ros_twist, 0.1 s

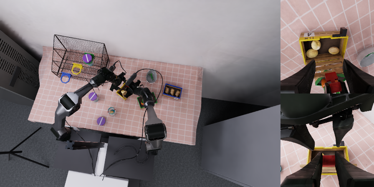R 356 -74 148, 37 61 -70, 86 -51 1, 22. L 370 -34 130, 8 -30 -95, 85 -48 22, 49. Camera -6 -209 1212, 29 4 -96, 14 -99 1

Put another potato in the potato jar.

right_twist: {linear: {x: 0.000, y: 0.000, z: 0.000}, angular: {x: 0.00, y: 0.00, z: 0.00}}
right_gripper: {position: 0.000}
left_twist: {linear: {x: 0.005, y: -0.011, z: -0.027}, angular: {x: 0.03, y: 0.01, z: -0.04}}
left_gripper: {position: 0.050}
